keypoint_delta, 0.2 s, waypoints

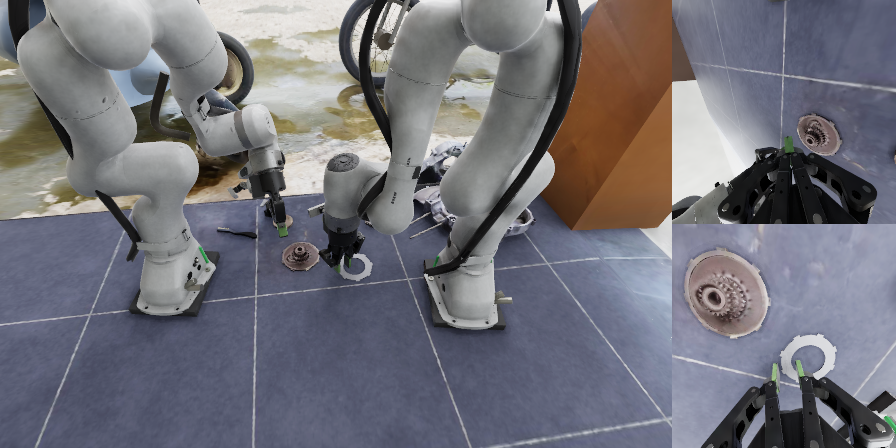R 17 759 630, 0 100 1, 82 -1 57, 31. L -146 678 680, 23 70 -67, -26 71 65, 0. Camera 788, 0 69 72, 100 0 0

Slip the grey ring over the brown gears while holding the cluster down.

R504516497504499503496499498 L500500500499503503501497497
